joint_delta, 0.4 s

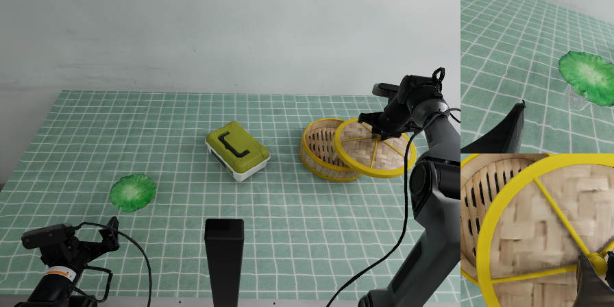R joints -13 107 -95 -1 61 3, 442 -405 164, 34 -10 -94, -27 -96 0, 18. L joints 1 0 -1 3 27 -18, 171 307 130, 92 3 -39, 12 -97 22, 100. Camera -128 -4 739, 65 1 -76, 1 -100 1

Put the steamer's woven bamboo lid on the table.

R321477583542437391482
